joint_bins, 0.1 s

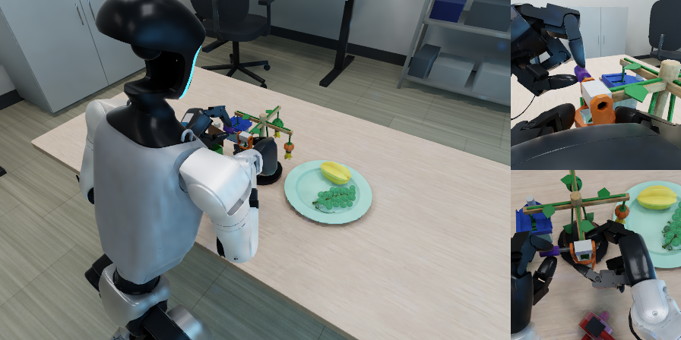R joints -29 -5 30 -37 4 68 -30, 262 48 163, 22 96 -15, 97 -22 -2, 38, tips -35 61 134, -37 106 127, -59 42 53. L joints 3 13 -19 -35 62 17 35, 252 102 191, 73 -54 -43, 55 8 83, 12, tips 23 74 117, 24 94 119, 54 44 49. Camera -220 -413 694, 55 48 -68, 66 -75 0

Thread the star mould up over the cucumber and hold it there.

128 128 128 128 128 128 128 0 128 128 128 128 128 128 128 128 128 127 126 126 129 131 129 128 0 128 128 128 128 128 128 128 128 128
